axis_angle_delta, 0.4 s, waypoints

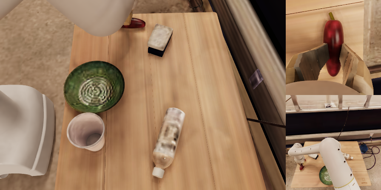R 528 315 25, 0 0 -100, 18 98 0, 40. Camera 535 -360 685, 4 45 -89, 100 -8 0

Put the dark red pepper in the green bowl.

position: 0.1 -0.3 1.7; rotation: -0.06 -0.11 -0.99 0.5; gripper: 0.0
